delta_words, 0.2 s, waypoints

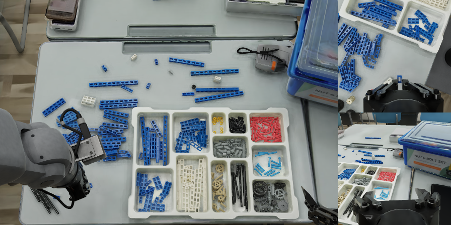R 318 859 193, -23 56 79, 96 2 26, 88. L -184 936 204, 8 100 5, 38 1 -92, 7. Camera 997, 0 93 38, 100 0 0

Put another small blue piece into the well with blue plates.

L right 73 near 8 tipaway 2 cw 10 tipright 7 close 7
